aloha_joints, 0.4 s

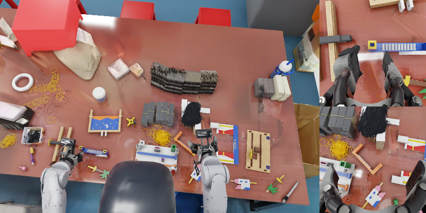R joints -88 -79 92 -126 -77 -3 65, 459 -235 239, 79 13 -59, 16 -99 -1, 121. L joints 99 -76 -109 -100 71 -21 -42, 396 399 79, 70 -7 -71, -9 -100 1, 37. Camera 58 -50 1396, 44 2 -90, 8 -100 1
[1.736, -1.325, -1.904, -1.742, 1.234, -0.374, -0.725, 0.30, -1.537, -1.384, 1.598, -2.191, -1.339, -0.054, 1.129, 1.00]

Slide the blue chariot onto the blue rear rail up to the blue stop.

[1.644, -1.320, -1.853, -1.602, 1.281, -0.367, -0.663, 0.30, -1.537, -1.384, 1.598, -2.191, -1.339, -0.054, 1.129, 1.00]
